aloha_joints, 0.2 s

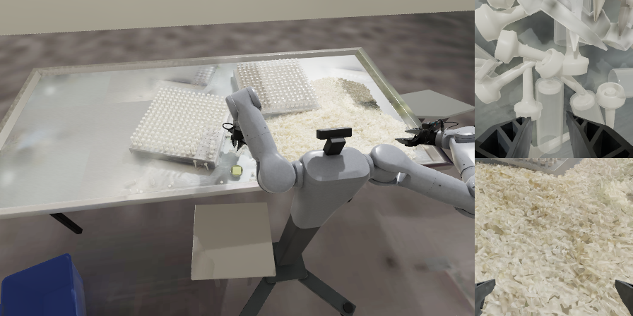R joints -5 40 -3 -98 60 10 62, 255 -508 202, 71 38 -59, 48 -88 1, 82. L joints 152 74 -101 -81 -95 39 -34, 424 277 14, -12 17 -98, -81 -59 0, 23. Camera -447 395 1103, 59 -9 -80, -13 -99 1
[2.650, 1.288, -1.759, -1.413, -1.666, 0.682, -0.597, 0.28, -0.087, 0.699, -0.057, -1.702, 1.056, 0.171, 1.089, 0.99]

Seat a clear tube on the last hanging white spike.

[2.651, 1.287, -1.759, -1.410, -1.669, 0.684, -0.596, 0.10, -0.087, 0.699, -0.057, -1.702, 1.056, 0.171, 1.089, 0.99]
